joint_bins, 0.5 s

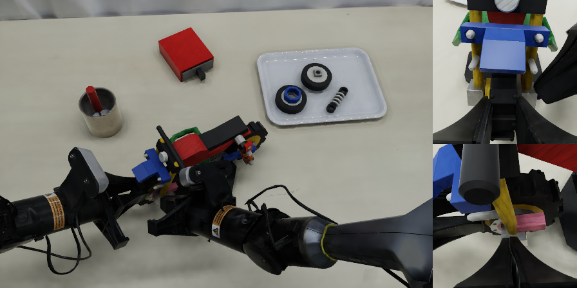R joints 62 104 -41 12 -23 32, 231 67 85, 46 66 -59, 41 -75 -51, 0. L joints -3 96 -17 65 -52 -19, 253 120 95, 43 -75 -50, -86 -50 1, 21. Camera -6 20 737, 47 -5 -88, -4 -100 4

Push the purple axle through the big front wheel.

129 120 134 131 130 126 0 127 127 130 123 128 131 156
